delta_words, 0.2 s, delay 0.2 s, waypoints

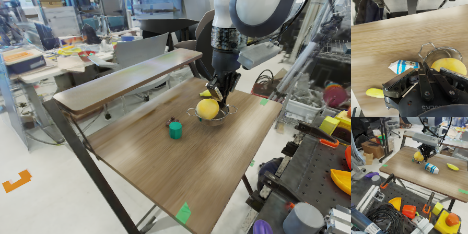R 141 298 489, 3 100 -2, -72 1 -70, 7. Camera 401, 0 58 81, 100 -1 0

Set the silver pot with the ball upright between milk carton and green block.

R left 10 down 14 near 61 tipaway 1 tipleft 1 close 7
